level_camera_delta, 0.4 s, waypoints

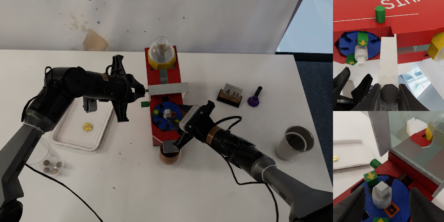R 38 656 371, -67 33 66, 64 -19 74, 46. L -70 566 391, 54 73 41, -10 -43 90, 19. Camera 854, 1 86 50, 100 -1 0

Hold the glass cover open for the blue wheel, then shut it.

R612538562488547476501 L506556452499500500494
